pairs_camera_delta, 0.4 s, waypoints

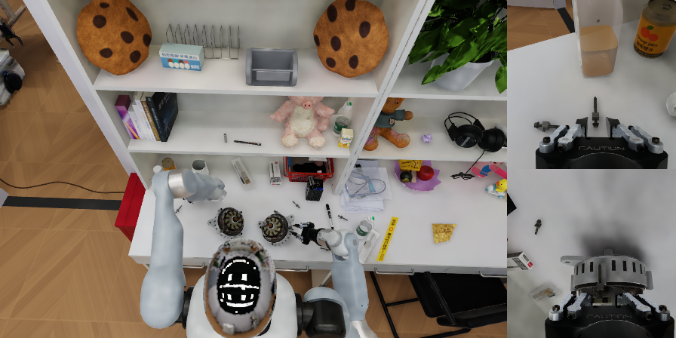R 170 263 1327, -51 0 86, -36 91 -22, 25. L -345 142 1532, -58 20 79, 44 -74 51, 26. Camera 1368, 1 -57 -82

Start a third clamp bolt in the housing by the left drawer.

R: position x=-3 y=+0 z=+5 rotation rx=-0.1 ry=+0.1 rz=+0.1 grip=+1 | L: position x=-7 y=+2 z=+7 rotation rx=+0.0 ry=-0.1 rz=+0.1 grip=+1
